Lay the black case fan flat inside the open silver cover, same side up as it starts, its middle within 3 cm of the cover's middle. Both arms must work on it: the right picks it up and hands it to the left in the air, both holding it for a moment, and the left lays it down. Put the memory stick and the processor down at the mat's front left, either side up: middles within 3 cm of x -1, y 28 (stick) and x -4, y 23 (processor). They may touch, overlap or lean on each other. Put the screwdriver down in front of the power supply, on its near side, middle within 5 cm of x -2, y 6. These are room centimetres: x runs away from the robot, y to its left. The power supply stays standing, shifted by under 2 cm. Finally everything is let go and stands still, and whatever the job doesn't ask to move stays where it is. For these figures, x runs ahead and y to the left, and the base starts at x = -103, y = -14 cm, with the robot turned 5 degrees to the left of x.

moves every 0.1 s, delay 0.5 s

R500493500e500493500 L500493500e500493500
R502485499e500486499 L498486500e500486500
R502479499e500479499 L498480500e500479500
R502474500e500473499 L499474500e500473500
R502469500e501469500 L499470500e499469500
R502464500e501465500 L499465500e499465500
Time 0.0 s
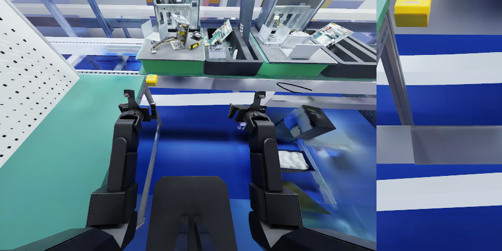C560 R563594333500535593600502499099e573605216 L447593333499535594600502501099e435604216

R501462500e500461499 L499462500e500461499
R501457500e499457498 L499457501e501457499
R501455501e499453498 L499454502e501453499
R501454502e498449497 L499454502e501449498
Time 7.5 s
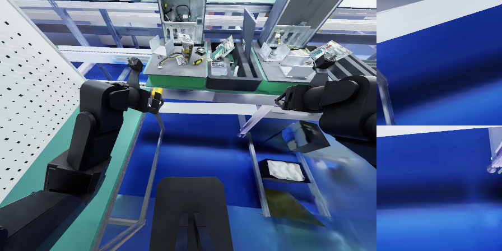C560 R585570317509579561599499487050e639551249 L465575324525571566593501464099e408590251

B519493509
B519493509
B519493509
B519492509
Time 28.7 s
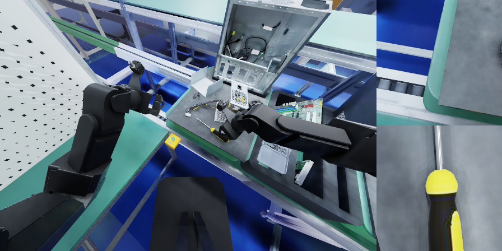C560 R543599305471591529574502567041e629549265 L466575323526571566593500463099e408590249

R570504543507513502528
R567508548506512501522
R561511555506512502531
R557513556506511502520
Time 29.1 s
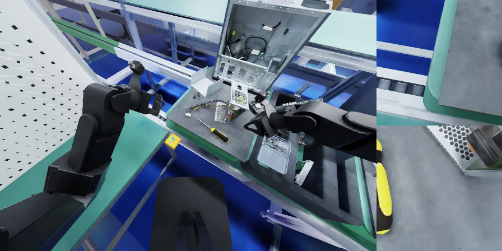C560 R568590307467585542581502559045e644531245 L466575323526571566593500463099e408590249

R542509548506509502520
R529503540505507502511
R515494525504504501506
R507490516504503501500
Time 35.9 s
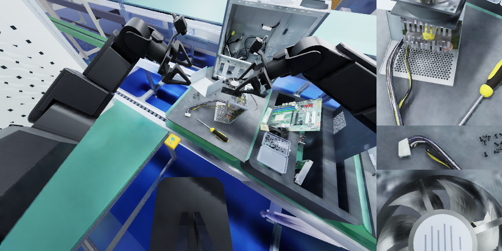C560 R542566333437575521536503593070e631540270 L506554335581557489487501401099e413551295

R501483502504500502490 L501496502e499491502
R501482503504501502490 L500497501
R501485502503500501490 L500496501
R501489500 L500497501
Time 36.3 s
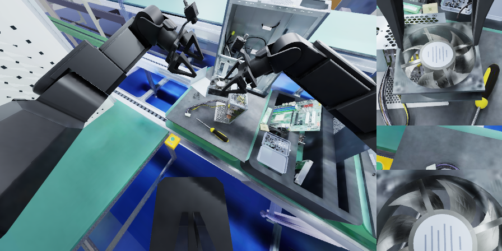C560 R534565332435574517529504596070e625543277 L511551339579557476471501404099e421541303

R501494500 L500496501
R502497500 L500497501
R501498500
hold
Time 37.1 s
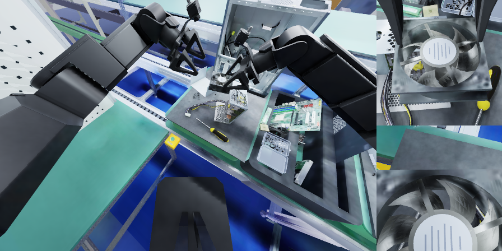C560 R534561333434572519529501596070e626542277 L512550339579556476470501405099e423539304

hold
L509509496500499500500
L517519493
L526524487499499498500
L533528483
L530520482498502497500
L524514487
L516507491
L511504492
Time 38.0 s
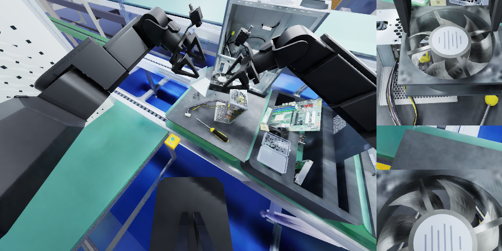C560 R534561333434572519529501596070e626542277 L515557340578559481474502403099e425543304

L506503494
L504501495
L504501494499501499460
L504502495499501499460
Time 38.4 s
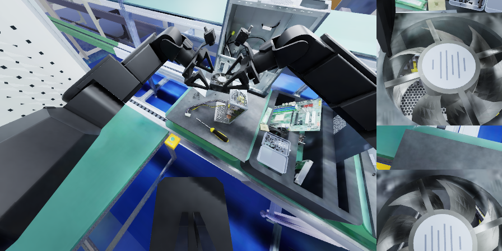C560 R534561333434572519529501596070e626542277 L524563337578558479473501404099e430550303

L504501494499501498472
L504501496499500499488
L503501497499500499488
L503500497500501500488
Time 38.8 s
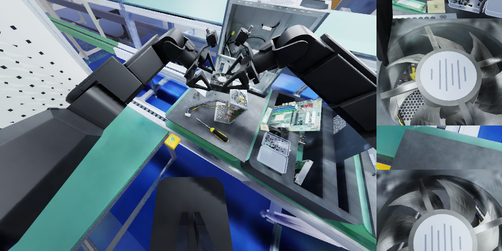C560 R534561333434572519529501596070e626542277 L524563337579558479473501404086e431551303

L503501497
L503500498
L503500498
L502499499
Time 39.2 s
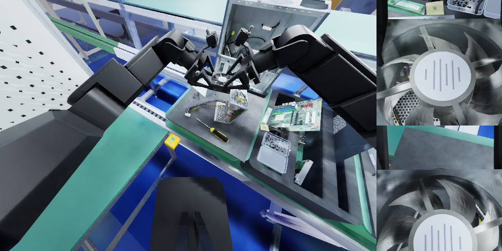C560 R534561333434573519529501596070e626542277 L524564336579558479473501404070e431552303

L502499499
L502499499
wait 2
R500500500500500501531
R500500500500500500531
R502501500500501499524
R501501499500500500506 L493500504
L493499504
L494499504
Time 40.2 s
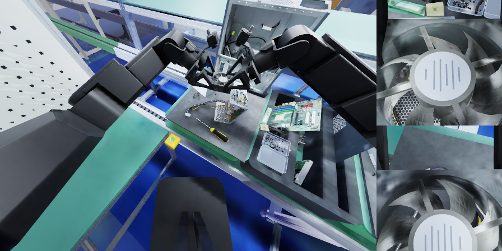C560 R534561333433572520529501596076e626542276 L525563336579557479473501404070e431552303

L495499503
R511488498 L497498502
R521477495 L499498501
R535479492498506498460 L495501511500493500490
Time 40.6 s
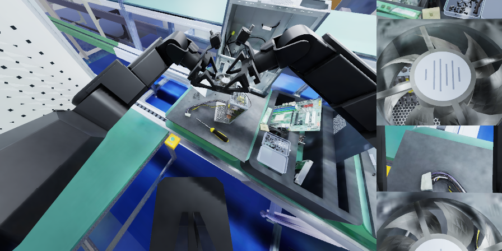C560 R534561333433572519529501596099e626542276 L527564335579557477472501404070e432553303

R542485492497512496460 L490504521500486500490
R544510487492520494468 L482505534500476498490
R543529484488526493488 L478508542499469498490
R543544479485527492500 L475509548499468497490
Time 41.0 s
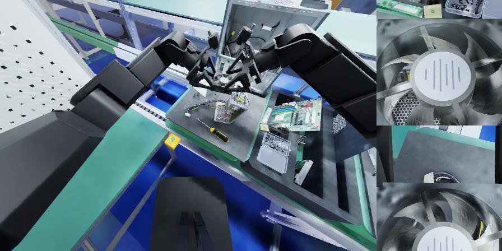C560 R536558331433572517528503596099e628540274 L526564335579557478473501404070e431553302

R542545478484526492500 L475510553500469497490
R542542480485526492500 L480516553500470497490
R543545479484527492500 L484525551499471498490
R542546478484527493500 L498543543497479499490
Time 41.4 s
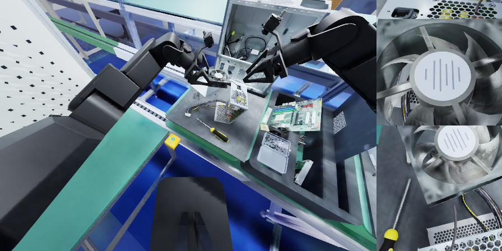C560 R554558330445578529555508583053e636534263 L520568349581559504505501400070e428557299

R542545479484527492500 L514553536497488498490
R539542481484527492500 L522562530496491499490
R535540482484527493500 L522568525496491501490
R534541482484525492500 L519559518496494501490e540499508
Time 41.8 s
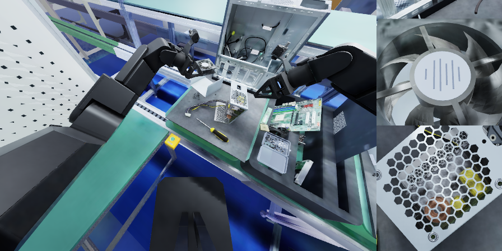C560 R572574325465588531585516551053e641533253 L510573372571557541548504412070e428563296

R533543483484523492500 L517550513496497501490e538493510
R528541485486518494500 L512538512497498499490
R519539487488513495500 L507532512
R509526490492507497500 L503524508
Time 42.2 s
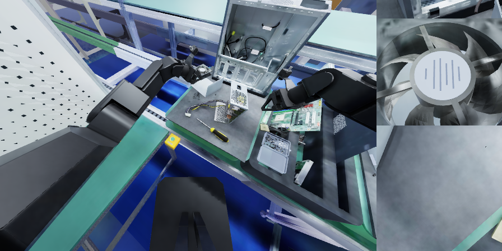C560 R588588319485596523599513510053e642533249 L516594385566554552561502421070e438565298

R502514494495502499500 L502519502498499502490
R499507496 L501508501
R500506497e499497503 L502500502
R499506498e499497503 L503498501500500502525
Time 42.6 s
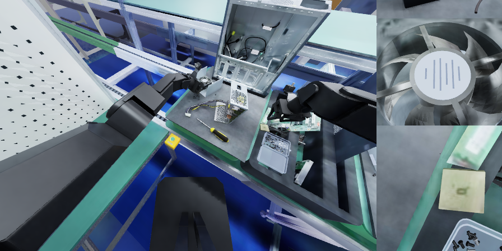C560 R600601315500600509598502481053e642535250 L521611389566554553562500422070e450563301

R500504497 L503498501500500501525
R501499502 L505497500500501500519
R500499502 L505497500
L504497501
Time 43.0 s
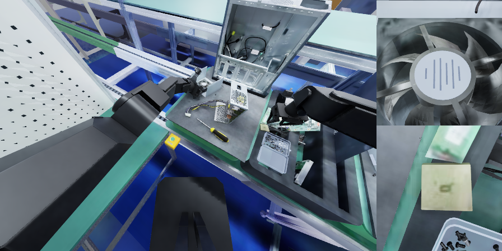C560 R601604313501600506598501480053e641536251 L521616389565555552563499422070e454560303

L502497501
L501498501
hold
hold
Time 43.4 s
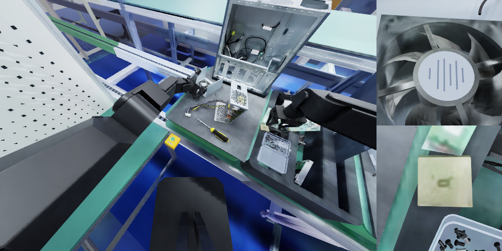C560 R601605313501600504598500480053e641536252 L521617389564556552563499423093e455560303

hold
hold
hold
hold
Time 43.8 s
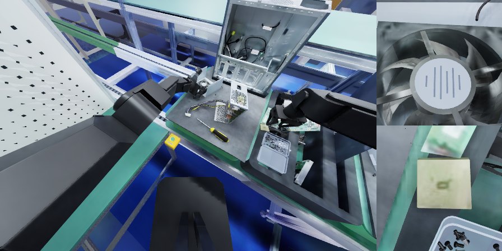C560 R601605313501600504598500480053e641536252 L521616390564556552563500423093e455559303

R502515504500501500500 L494494495
R504531509500502500500 L489489490
R504535504 L486482486502500497500
R504532495497502500500 L479489484
R504523494 L474482479
R503518495 L469473476
R501515495 L457466473502494498500
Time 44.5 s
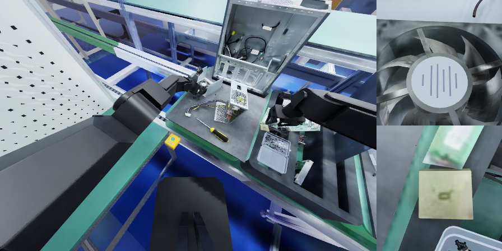C560 R601608317501600508598501479053e640538253 L522613388564558551562502421093e452561302

R501513494 L449466471501488499500
R500511493 L448463466501488498500
R500510494 L447460466501489498500
R500509494 L444458468501486499500
